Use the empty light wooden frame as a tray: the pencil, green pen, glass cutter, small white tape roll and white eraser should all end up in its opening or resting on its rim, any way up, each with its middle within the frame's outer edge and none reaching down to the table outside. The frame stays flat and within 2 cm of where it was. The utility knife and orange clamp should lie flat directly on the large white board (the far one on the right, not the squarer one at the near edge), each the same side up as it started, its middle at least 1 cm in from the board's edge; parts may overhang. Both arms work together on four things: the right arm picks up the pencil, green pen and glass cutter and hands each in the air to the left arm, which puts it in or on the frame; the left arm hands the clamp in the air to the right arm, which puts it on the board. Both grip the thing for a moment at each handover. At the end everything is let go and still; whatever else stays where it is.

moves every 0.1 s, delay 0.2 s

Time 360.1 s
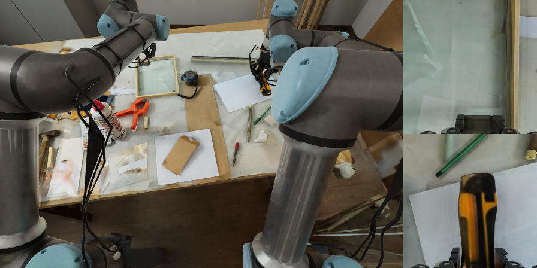C562 R562683413500600500401500489042 L432683437500600499401500485035

hold
R501502500 L500502500
R501504500 L500504500
R501505500 L500506500
R501506501 L500507500
R501506501 L500509499
R501507501 L500509499
R501506501 L500510499
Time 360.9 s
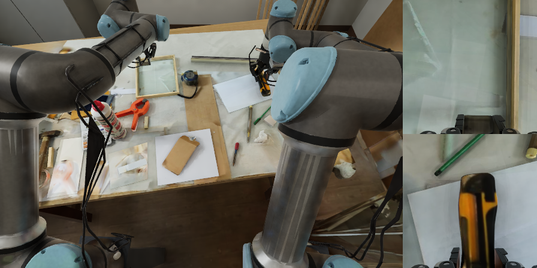C562 R561684413500600500401500488042 L432683437500600500401500485035

R501506501 L500509499
R501505501 L500509499
R501505501 L500509499
R501504501 L500509499
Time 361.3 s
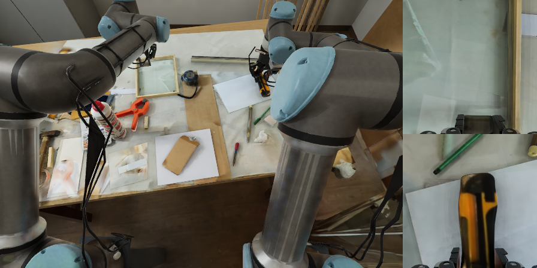C562 R561686413500600500401500488042 L432684437500600500401500485035

R501504501 L500508499
R501504501 L500508499
R501504501 L500508499
R501504501 L500508499
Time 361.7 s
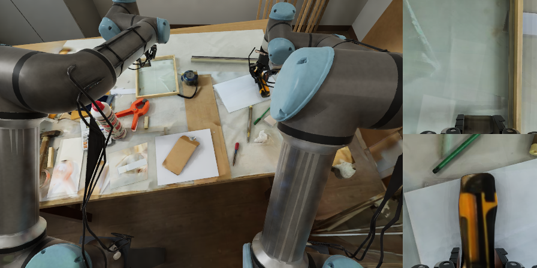C562 R561687413500600500401500488042 L432685437500600500401500485035

R501504501 L500509499
R501504501 L500508498
R501503500 L500507498
R501502500 L500506498
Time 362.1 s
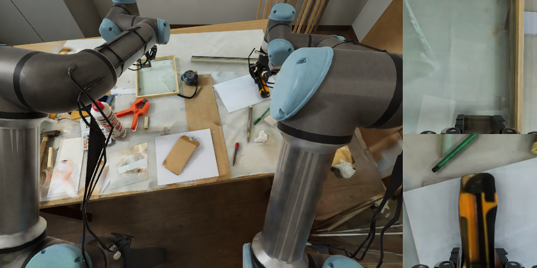C562 R561688413500600500401500488042 L432686437500600500401500485035

L500505499
L500505499
L500504499
L500504499
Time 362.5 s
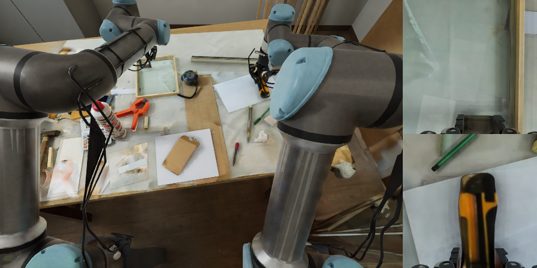C562 R562688414500600500401500488042 L432687437500600500401500485035

L500502500
hold
hold
hold
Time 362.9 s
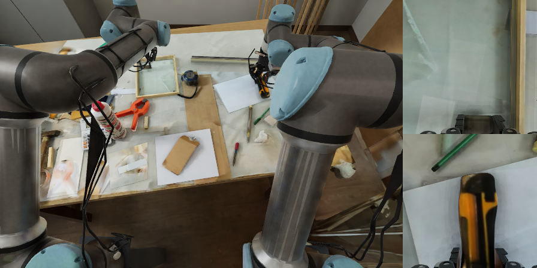C562 R562688413500600500401500488042 L432688437500600499401500485035

hold
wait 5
R500499500500500500515 L500499500500500500515
R500498500500500500515 L500498500500500500515
R500475500500500500515 L500482496500501500515
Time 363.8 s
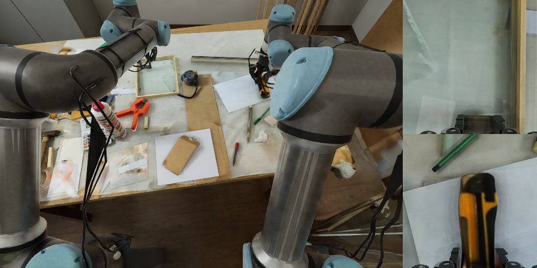C562 R562688413500600500401500488042 L432688437500600499401500485035

R500452500500500500515 L500466492500502500515
R500453501500500500514 L500463488499504500511
R500460501 L501465484499505500500
R500475501 L501473482498506500500
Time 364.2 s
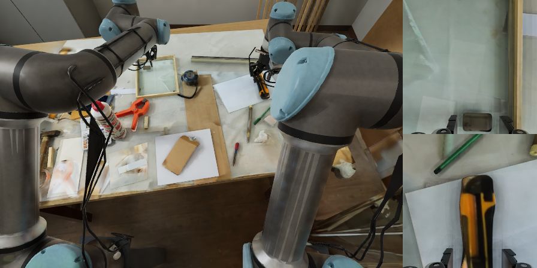C562 R562685413500600499401500488056 L431685436500600499401500486050

R500486501 L501478481498507500500
R500492501 L501481481498507500500
R500495501 L501484482498507500500
R500496501 L501485483498506501500
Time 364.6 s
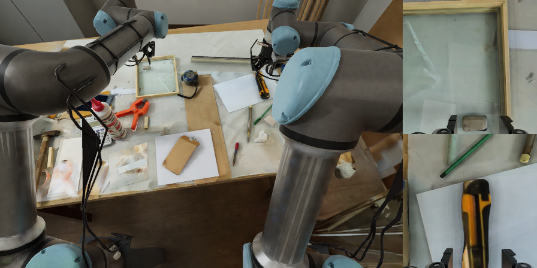C562 R562678413500600499401500488056 L431677432499600498400499491050

R500498500 L501487484498506501500
L501488485498505501500
L500490487499505500500
L500491489499504500500
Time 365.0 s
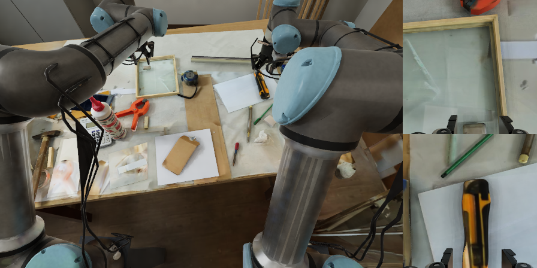C562 R562676414500600499401500488056 L432674428499600496400499496050

L500492490499504500500
L501492491499503500500
L501493491499503500500
L501493492
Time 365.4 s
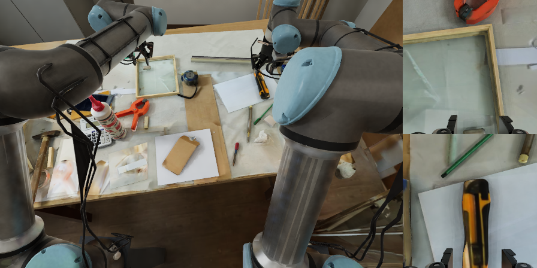C562 R562676414500600500401500488056 L431672425498600495400498500050

L501494492499503500500
L501494493
L501495493
L500495494
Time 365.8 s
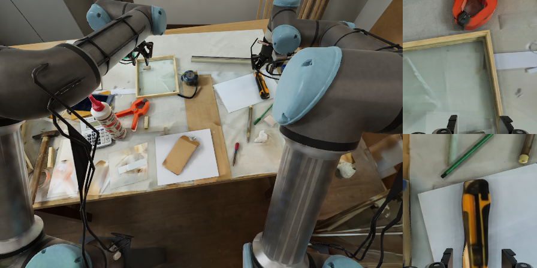C562 R562676413500600500401500488056 L431670424498600495400498502050

L500496495499502500500
L500496495
L501496496
L501496496
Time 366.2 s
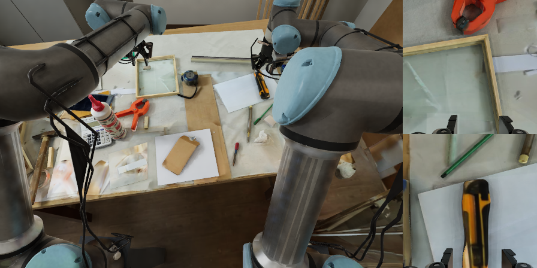C562 R562676413500600500401500488056 L431669422498600494400498503050

L501497496500502500500
L501497496
L500497496
L500497496
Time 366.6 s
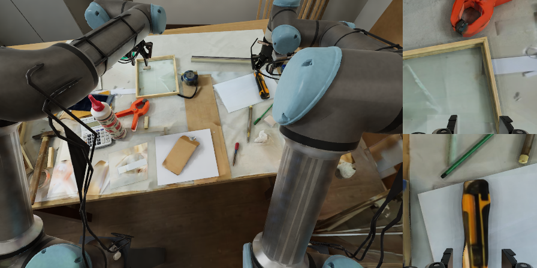C562 R562676413500600499401500488056 L431669421498600493400498505050

L500496496
L501496496500501500500
L501496496
L501497497
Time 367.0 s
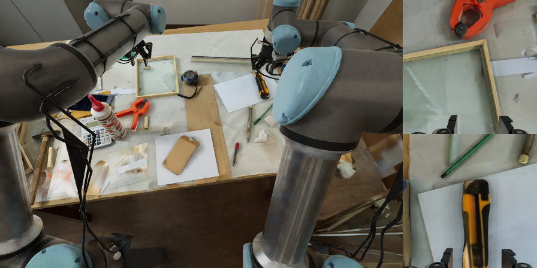C562 R562677413500600499401500488056 L431668421498600493400498505050

L500498498
hold
hold
hold
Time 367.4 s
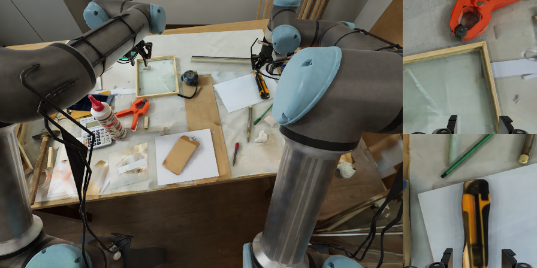C562 R562676413500600499401500488056 L432667420498600493400498506050

L501503491498504501500
L504513471496514502500
L506525442492526503500
L505536413488538504500
L503542393485546504500
L498542388484547503500
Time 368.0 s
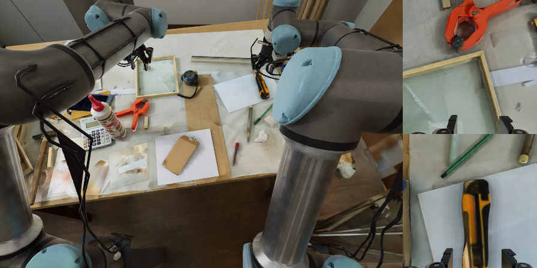C562 R562676413500600499401500488056 L432670413495599490401497516050

L496534404486539503500
L496524432490527502500
L497514458494517501500
L498507478497509500500
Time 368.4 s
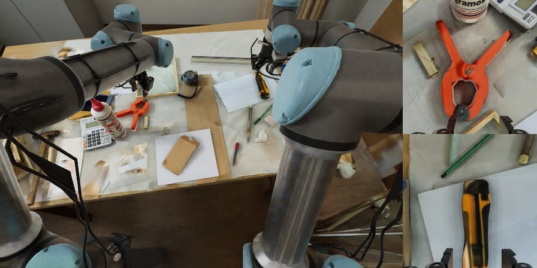C562 R562676413500600499401500488056 L432680388487597481414498551050

L499504490499504500500
L500502496
hold
hold
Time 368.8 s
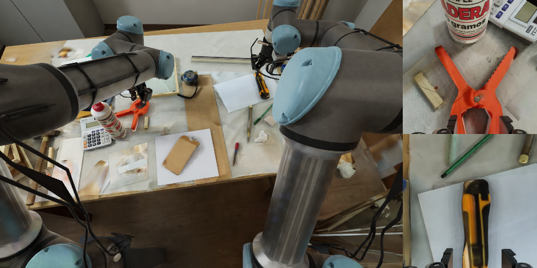C562 R562676413500600499401500488056 L431682381484597479420500560050

hold
hold
hold
L500503500500500500537
L500505500500500500537
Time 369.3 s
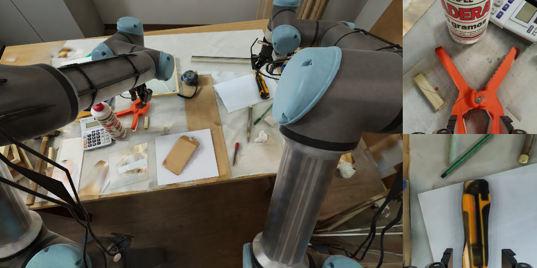C562 R562676413500600499401500488056 L431682380484597479420500560050

L499508500500500500537
L499509499499501500537
L499510498499501500522
L499509498499501500507
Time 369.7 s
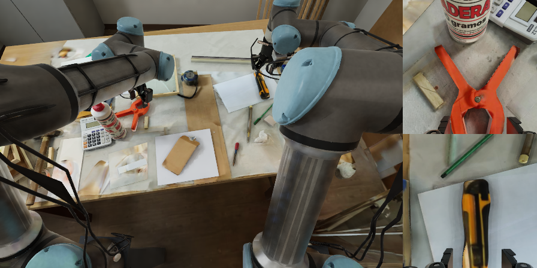C562 R562676413500600499401500488056 L432683381484597480420500560072

L498509497
L498509497
L498509498
L498508498
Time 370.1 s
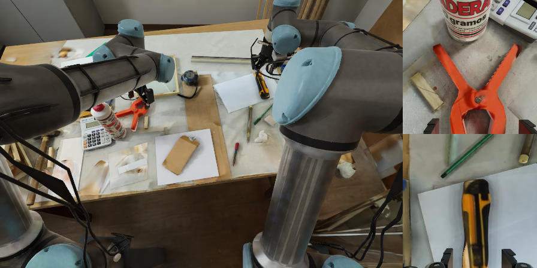C562 R562676413500600499401500488056 L431685380484597480421500561087

L498508498
L498507498
L498507498
L498506498
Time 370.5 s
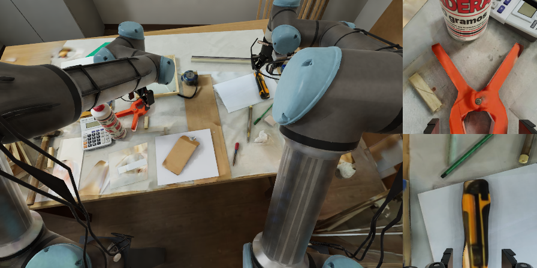C562 R562676413500600499401500488056 L431686380484597480421500561087

L498506498
L499506498
L499506498
L499506498
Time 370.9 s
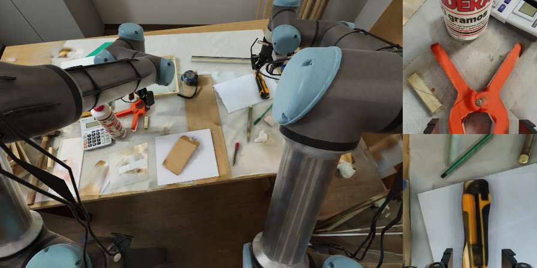C562 R562676413500600499401500488056 L431687380484597480421500561087

L498506498
L498506498
L498506498
L498505499
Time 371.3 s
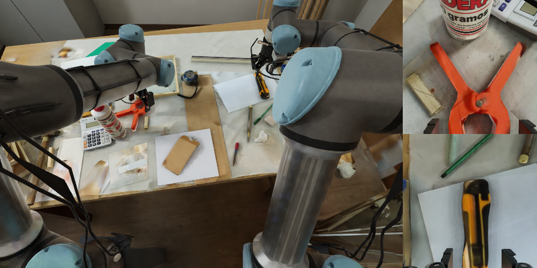C562 R562676413500600499401500488056 L431688380484597480421500561087

L499504499
L499504499
L499503499
L499503499
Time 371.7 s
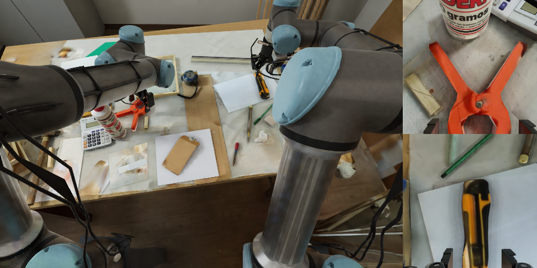C562 R562676413500600499401500488056 L431689379484597480421500561087

L499502499
hold
hold
hold
hold
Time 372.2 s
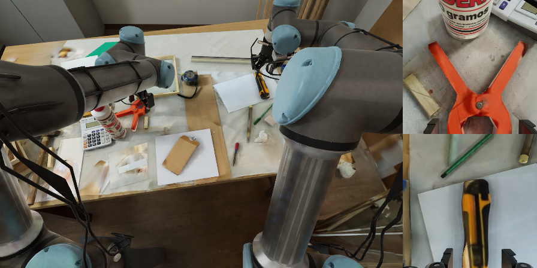C562 R562676413500600499401500488056 L431690379484597479421500561087

hold
R500500500500500500494 L500500500500500500460
R500500500500500500494 L500500500500500500460
R500500500500500500494 L500500500500500500460
hold
L500500500500500500460
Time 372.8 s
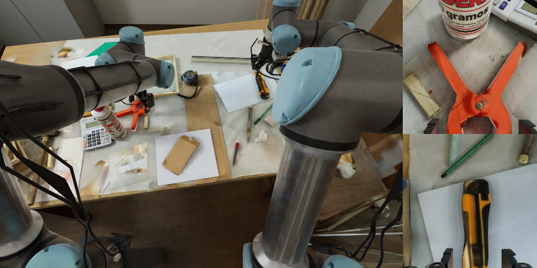C562 R562676413500600499401500488054 L430690379484597479421500561079

L500500500500500500460
L500500500500500500460
L500500500500500500460
hold
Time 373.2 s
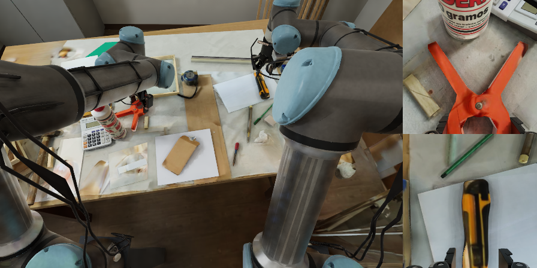C562 R562676413500600499401500488050 L430690379484597479421500561068

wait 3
R494489488501499501500 L506483502500498500490
R487478476502497501500 L512467504500496500490
R479463461506491504500 L530452500500489500490
R472452450510485506500 L547442496501483500490
R468446442513480508500 L560438489501477500490
R474457453511484506500 L550452490501481500490
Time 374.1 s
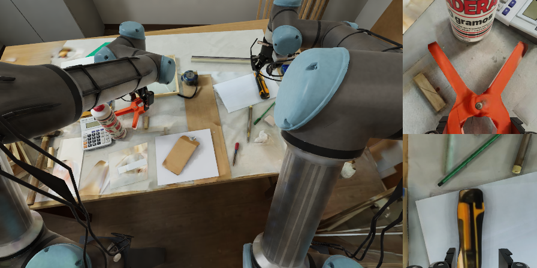C562 R559672409499600501401499486050 L433684379485596478418500558068

R473456451512482507500 L555451487501479500490
R473454448512481508500 L558450486501477500490
R470449443514478509500 L565446484501474500490
R468444438515476509500 L571442483500472500490
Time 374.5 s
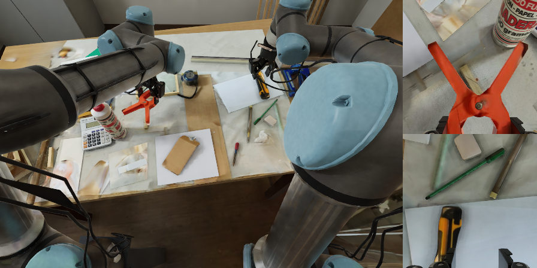C562 R552661396492599510404495471050 L446672377488596476410500543068

R474456451512481507500 L556454486500478499490
R473455450512481507500 L558452486500477499490
R472454448513480508500 L560451485500477499490
R470449443514478509500 L566446483501474500490
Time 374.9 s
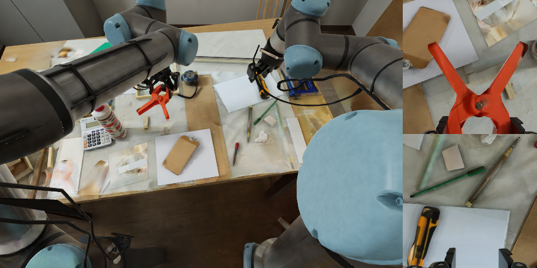C562 R545649383482597519412493454050 L461660373494596474403500523068

R467445438515476510500 L571442482501472500490
R474457451512481507500 L556454486501478500490
R473456449512481507500 L558452485500478500490
R473454448513480508500 L560451485500477500490
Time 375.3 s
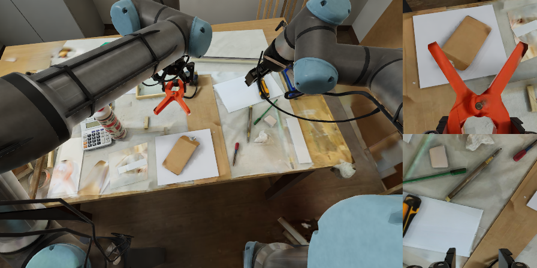C562 R538637370472593525422493438050 L476648369499596474400500502068

R470449442514478509500 L566446483500474499490
R475457451512481508500 L557452485500478499490
R480467462509486506500 L546460487501482499490
R486477474507490504500 L534468490501487500490
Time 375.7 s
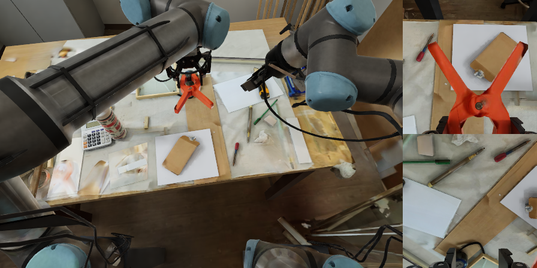C562 R531626358461587529434496425050 L490637365504596474401499483068

R490484482505493503500 L526474492501490500490
R493488486503495502500 L522478493500492500490
R494491489503496501500 L519480494500493499490
R495492490502497501500 L517482495500494499490
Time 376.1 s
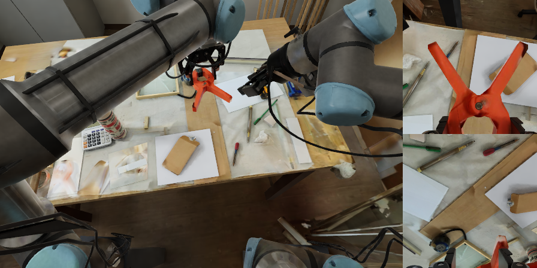C562 R527619350455584531442498419050 L499629362507597475405499470068

R496493492502497501500 L515483495500494499490
R496493492502497501500 L513485496501495500490
R497494494501498501500 L511487496501496500490
R498496495 L510487497501497500490
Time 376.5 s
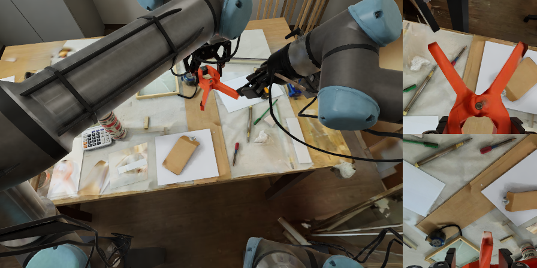C562 R526617347453583531444499417050 L504625361509596475406499465068

R499498497 L508488497
R500499498 L507488497
L506489497
L506489497
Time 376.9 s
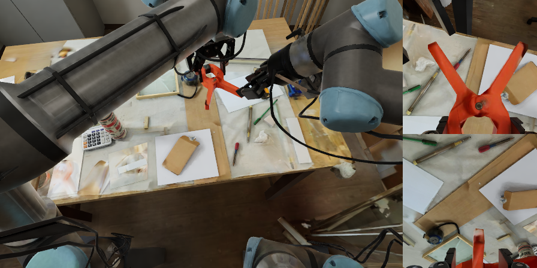C562 R525616346452582531445500416050 L505623360509597476407499462068

L505490497
L505490497500499499490
L505491498
L504491498
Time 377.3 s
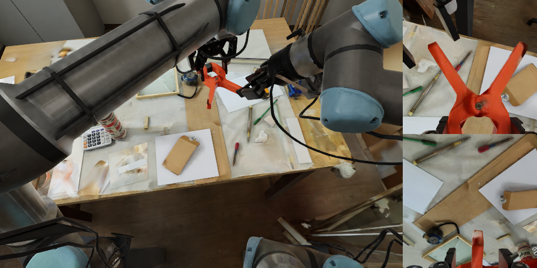C562 R525616346452582531445500416050 L507621359509597476407499462068

L504492498
L504493498
L504493498
L503493498
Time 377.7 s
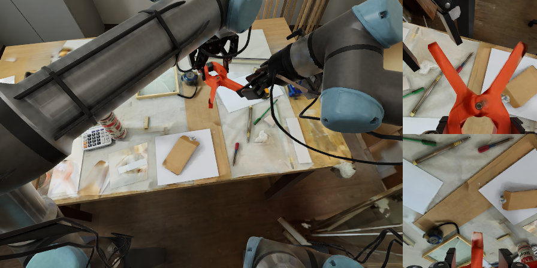C562 R525616346452582531445500416050 L507620359510596476408499461068

L503493498
L503493498
L503493499
L503493499
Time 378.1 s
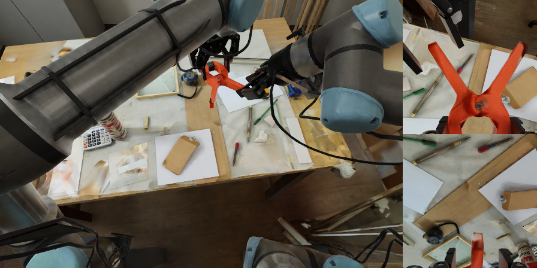C562 R525616346452582531445500416050 L508619359510596475408499461068

L503493499
L503493498
L503494498
L503495499
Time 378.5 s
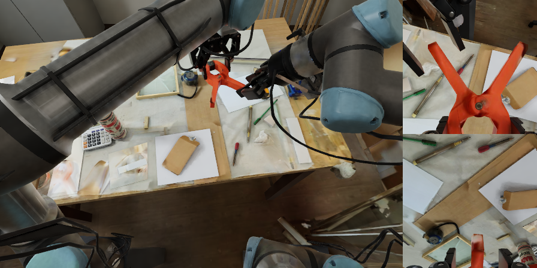C562 R525616346452582531445500416050 L508618358510596476408499461068

L502495499
L502496499
L502496499
L501496499
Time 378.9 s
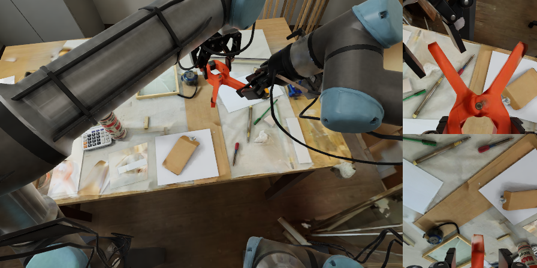C562 R525616346452582531445500416050 L509618358510596476408500461068

L501497500
L501497500
hold
hold
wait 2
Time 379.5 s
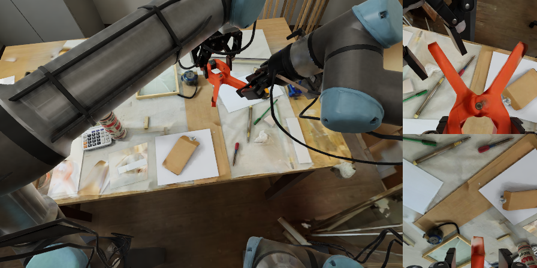C562 R525616346452582531445500416050 L509617358510597476408500461068

hold
R500500500500500500460
R500500500500500500460
R500500500500500500460
hold
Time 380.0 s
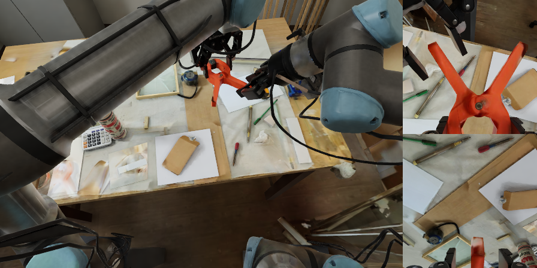C562 R525616346452582531445500416050 L509617358510597476408500461068

R500500500500500500462
R500500500500500500477
R499500500500500500485
R499500500500500500486
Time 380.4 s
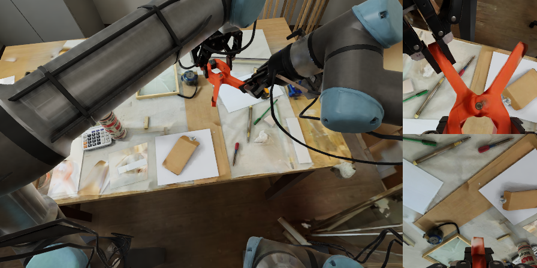C562 R525616346452582531445500416015 L509617358510597476408500461068

R499500500500500500486
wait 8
L500500500500499500518
L500499500500499500518
L497477506500499500518
L495454511500499500518
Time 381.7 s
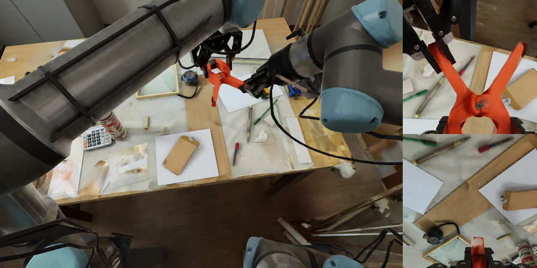C562 R525616346452582531445500416015 L509617358510597476408500461068

L495455511500500500513
L496465509
L497479505
L498490503
